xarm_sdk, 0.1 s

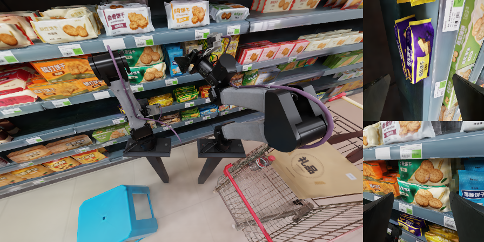R 272 13 204, 63 67 39, 77 -61 -19, 77. L 274 301 -139, 80 6 -60, -58 -21 -79, 86. Camera -259 8 441, 61 2 -79, 1 -100 -1
right.set_servo_cartesian([271.7, 12.6, 204.0, -25.7, -64.4, -105.1])
right.set_gripper_position(750)
left.set_servo_cartesian([274.1, 301.4, -138.9, -127.5, -7.7, -79.7])
left.set_gripper_position(843)

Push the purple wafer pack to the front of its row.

right.set_servo_cartesian([271.9, 12.5, 204.1, -25.6, -64.4, -105.2])
left.set_servo_cartesian([274.0, 300.3, -136.8, -126.9, -7.5, -80.2])
left.set_gripper_position(850)
